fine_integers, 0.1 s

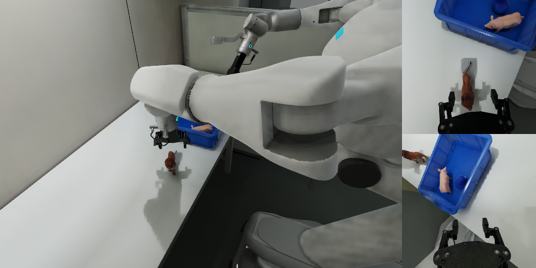R 491 -172 151, 23 56 -79, 55 -75 -37, 47. L 526 220 113, 19 -36 -91, -89 -46 0, 70. Camera 210 675 586, 34 -71 -62, -90 -43 0
49054,-17209,15062,-24815,-6700,-5227,4653,52559,21955,11308,24598,-14883,5290,6980

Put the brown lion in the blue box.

49060,-17222,15052,-24816,-6702,-5224,4716,52372,25002,11132,24694,-14773,5278,7080
